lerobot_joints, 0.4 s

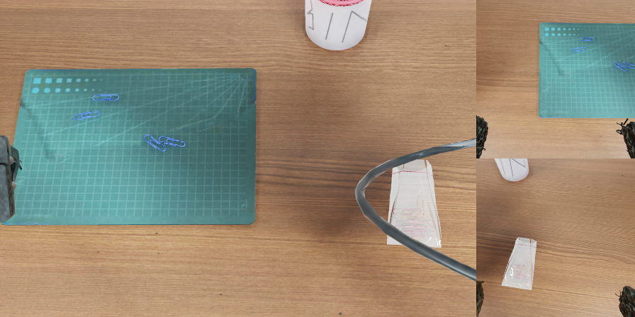R joints 7 41 38 -37 2 2, 254 -220 205, 76 7 -64, 9 -100 0, 92. L joints 11 51 43 -38 8 8, 272 279 193, 69 0 -72, 1 -100 0, 93. Camera -22 7 715, 50 5 -87, 4 -100 -3
{"right_j1.pos": 7.1, "right_j2.pos": 40.8, "right_j3.pos": 38.0, "right_j4.pos": -36.9, "right_j5.pos": 1.8, "right_j6.pos": 1.5, "right_grip.pos": 99, "left_j1.pos": 10.9, "left_j2.pos": 51.0, "left_j3.pos": 42.7, "left_j4.pos": -37.7, "left_j5.pos": 8.1, "left_j6.pos": 8.2, "left_grip.pos": 99}

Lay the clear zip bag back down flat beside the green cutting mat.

{"right_j1.pos": 6.6, "right_j2.pos": 40.1, "right_j3.pos": 36.2, "right_j4.pos": -36.7, "right_j5.pos": 0.8, "right_j6.pos": 0.8, "right_grip.pos": 100, "left_j1.pos": 10.9, "left_j2.pos": 51.0, "left_j3.pos": 42.7, "left_j4.pos": -37.7, "left_j5.pos": 8.1, "left_j6.pos": 8.2, "left_grip.pos": 100}
